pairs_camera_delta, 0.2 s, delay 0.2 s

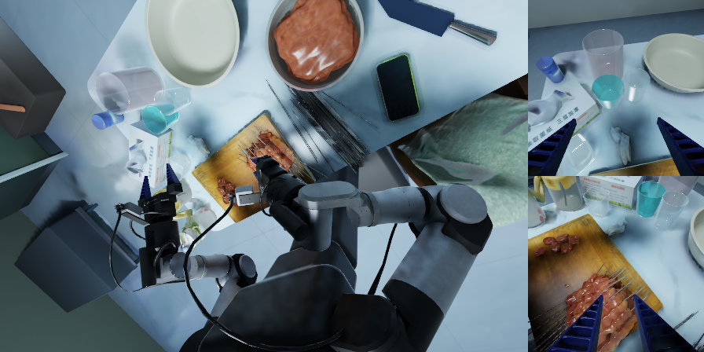R -27 -25 732, -51 -33 80, -13 -88 -45, 40. L -323 -10 771, -25 -93 26, 82 -34 -46, 103. Camera 787, -32 45 -84

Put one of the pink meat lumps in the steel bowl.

R: position x=-19 y=+40 z=+42 rotation rx=-2.8 ry=+4.7 rz=-6.2 grip=-1
